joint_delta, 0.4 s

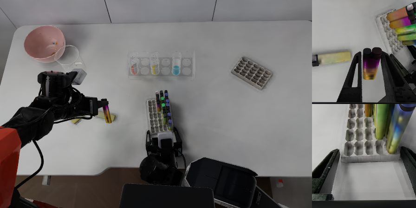R joints 69 127 -42 -51 -55 33, 277 10 14, 92 14 -36, 14 -99 -2, 78. L joints -8 97 -53 7 -32 -12, 333 189 117, 44 -60 -67, -29 -80 52, 22. Camera 8 -15 868, 40 5 -92, 3 -100 -4

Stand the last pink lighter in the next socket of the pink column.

R500500500500500500488 L455509560366453598478
